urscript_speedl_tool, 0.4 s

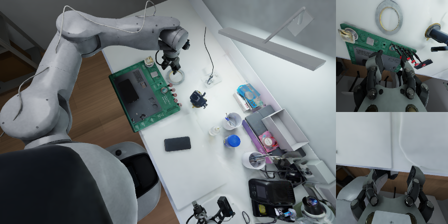R 137 810 -230, -7 99 12, 44 14 -89, 90. L 17 739 444, 0 100 0, 76 0 -65, 44. Camera 911, 0 96 28, 100 0 0

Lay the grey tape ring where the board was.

speedl(in_tool([0.000, 0.000, 0.000, 0.00, 0.00, 0.00]), a=5) # right
rq_move(65) # right
speedl(in_tool([0.084, -0.089, 0.056, -0.01, 0.00, -0.49]), a=5) # left
rq_move(162) # left
